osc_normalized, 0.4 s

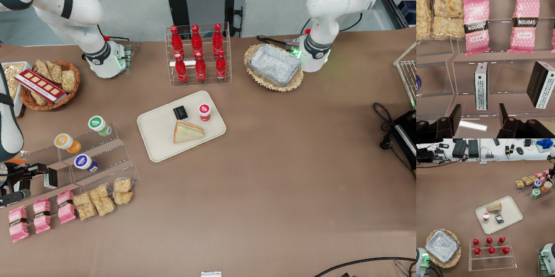R 607 -104 189, -25 -8 -97, 29 -96 0, 56. Camera 818 540 949, -38 -3 -92, 4 100 -4

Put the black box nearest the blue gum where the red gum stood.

[0.013, -0.001, -0.247, 0.000, 0.000, 0.000, -0.27]
